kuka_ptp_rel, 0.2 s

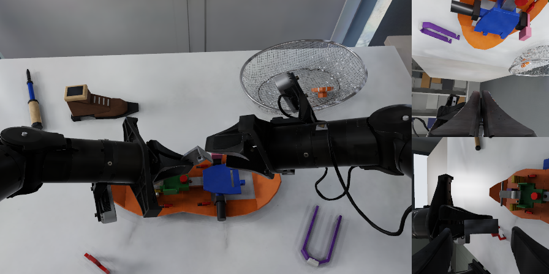R joints 14 96 -60 78 55 -32, 340 -42 221, 24 85 -47, 8 -49 -87, 57. L joints -20 101 -59 -81 49 -73, 339 22 184, 20 -83 -52, 96 28 -7, 3. Camera 83 -6 643, 56 -2 -83, -3 -100 0

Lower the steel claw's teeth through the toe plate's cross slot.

R: PTP_REL {A1 1.06, A2 1.02, A3 -0.36, A4 0.87, A5 -0.97, A6 -0.56}
R: GRIP(56.2)
L: GRIP(0.0)
